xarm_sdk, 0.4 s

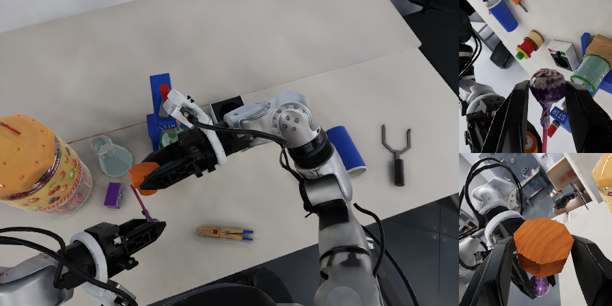R 262 39 276, -11 99 -2, 76 7 -64, 42. L 209 59 213, 26 -75 -61, 47 65 -59, 26. Camera 90 -20 680, 37 -14 -92, -35 -94 0
right.set_servo_cartesian([262.3, 39.0, 276.4, -91.9, -49.8, 8.0])
right.set_gripper_position(445)
left.set_servo_cartesian([209.0, 58.8, 213.2, -135.7, 31.6, 171.3])
left.set_gripper_position(270)

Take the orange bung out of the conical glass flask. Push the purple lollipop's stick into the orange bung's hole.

right.set_servo_cartesian([251.4, 40.3, 266.9, -90.7, -50.2, 7.0])
right.set_gripper_position(288)
left.set_servo_cartesian([180.8, 48.6, 182.4, -154.7, 34.2, 153.0])
left.set_gripper_position(152)
